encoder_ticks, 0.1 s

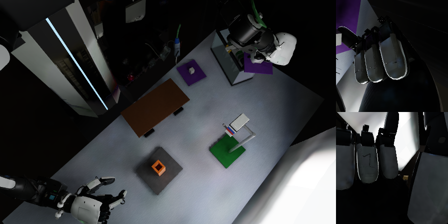R joints -76 -62 71 15 75 -12, 410 -165 87, -8 99 -12, -98 -10 -18, 44, tips 39 102 69, 40 34 75, 23 74 8, 39 72 -5, 53 72 -17. L joints 5 -43 72 56 65 15, 412 503 202, -1 -8 -100, 69 72 -6, 16, tips 31 -94 70, 31 -51 72, 19 -74 9, 32 -73 -5, 47 -73 -20. Camera 541 -50 857, -27 23 -93, 65 76 0
1183,1339,2861,2221,2906,1914,44,39,102,69,40,34,75,23,74,8,39,72,-5,53,72,-17,2101,1556,2867,2689,2792,2216,16,31,-94,70,31,-51,72,19,-74,9,32,-73,-5,47,-73,-20

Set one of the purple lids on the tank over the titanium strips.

1183,1339,2861,2221,2906,1914,50,39,102,69,40,34,75,23,74,8,39,72,-5,53,72,-17,2067,1569,2857,2717,2882,2156,0,31,-94,70,31,-51,72,19,-74,9,32,-73,-5,47,-73,-20
